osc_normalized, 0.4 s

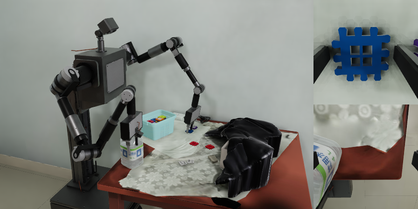R 393 -421 179, 1 1 -100, -1 -100 -1, 82. L 520 220 15, -16 3 -99, 18 98 0, 56. Camera 955 -1611 881, -32 88 -34, 94 34 0

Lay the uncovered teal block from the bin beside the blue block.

[0.000, 0.000, 0.000, 0.000, 0.000, 0.000, -0.99, -0.007, 0.002, 0.046, -0.003, 0.000, 0.001, -0.37]
